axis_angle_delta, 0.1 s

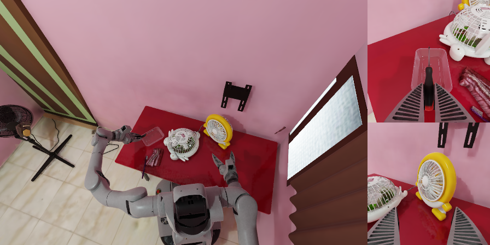R 349 -264 175, 92 0 -40, 1 -100 3, 119. L 594 319 98, 30 -59 -75, -88 -47 1, 20. Camera -181 22 1410, 55 -4 -83, -11 -99 -3

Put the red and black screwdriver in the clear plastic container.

left position: 2.9 -4.0 -0.3; rotation: -0.88 -0.47 -0.02 3.5; gripper: 0.0
